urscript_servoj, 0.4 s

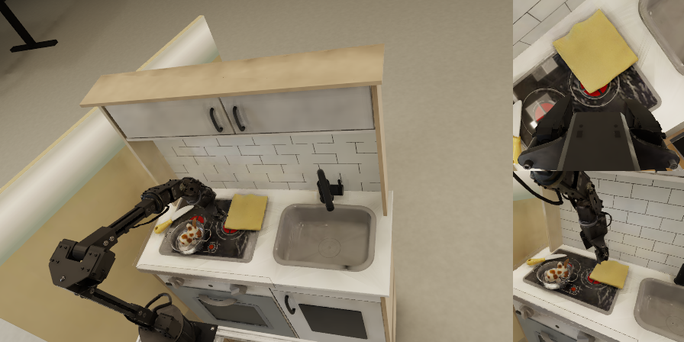R joints -6 -8 34 -6 43 34, 286 -42 120, 31 -10 -95, -57 -82 -10, 56. Camera -197 -500 851, 59 37 -71, 24 -93 -28
servoj([-0.1035, -0.1362, 0.5967, -0.1094, 0.7550, 0.5913])
rq_move(0)

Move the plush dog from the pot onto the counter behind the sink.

servoj([-0.0072, -0.1559, 0.6472, -0.1365, 0.7462, 0.7217])
